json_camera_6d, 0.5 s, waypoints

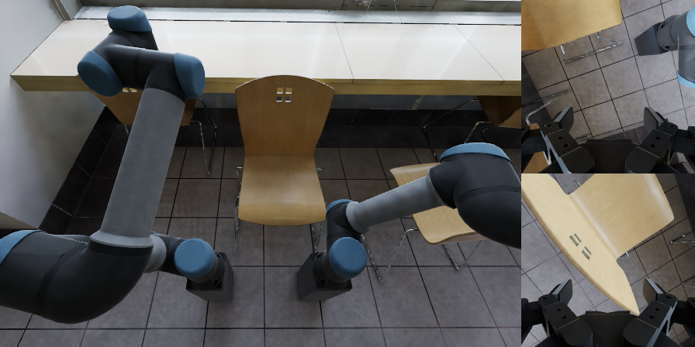R 966 63 581, 5 40 91, 47 -82 33, 85. L -277 -159 720, -1 55 83, -33 78 -53, 84. Camera 684, 1 -55 -83
{"right": {"position": [0.966, 0.063, 0.581], "rotation": [-0.879, -0.417, 0.231, 0.474, -0.815, 0.333], "gripper": 0.085}, "left": {"position": [-0.277, -0.159, 0.720], "rotation": [0.943, 0.283, -0.173, -0.332, 0.783, -0.526], "gripper": 0.084}}

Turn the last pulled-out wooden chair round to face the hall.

{"right": {"position": [0.995, 0.085, 0.581], "rotation": [-0.865, -0.449, 0.224, 0.500, -0.808, 0.311], "gripper": 0.085}, "left": {"position": [-0.277, -0.159, 0.720], "rotation": [0.943, 0.284, -0.172, -0.332, 0.783, -0.526], "gripper": 0.085}}
